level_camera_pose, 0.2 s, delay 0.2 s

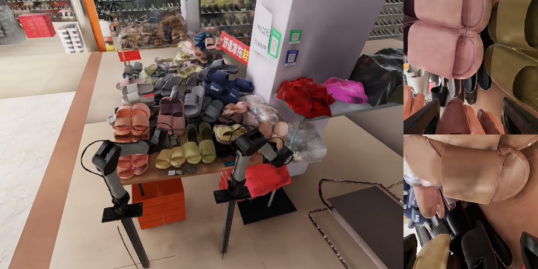R 418 949 1004, -11 30 95, -3 95 -31, 98. L -250 870 1023, -4 43 90, 15 90 -42, 59. Camera 1072, 0 64 77, 100 0 0
R604737501489530595497595469098 L437718506496543590515590458059

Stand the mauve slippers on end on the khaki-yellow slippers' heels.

done
